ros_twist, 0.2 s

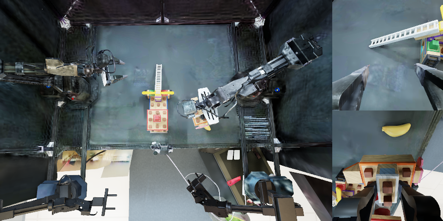R -165 -162 210, -10 20 -97, -97 -23 5, 31. L 56 190 176, 19 -86 -46, -98 -22 0, 60. Camera -310 -5 1035, 19 -1 -98, -1 -100 1

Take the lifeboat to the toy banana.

right_twist: {linear: {x: -0.066, y: 0.003, z: -0.122}, angular: {x: 0.05, y: -0.03, z: 0.09}}
right_gripper: {position: 0.019}
left_twist: {linear: {x: 0.002, y: -0.001, z: 0.004}, angular: {x: 0.00, y: 0.00, z: 0.00}}
left_gripper: {position: 0.060}
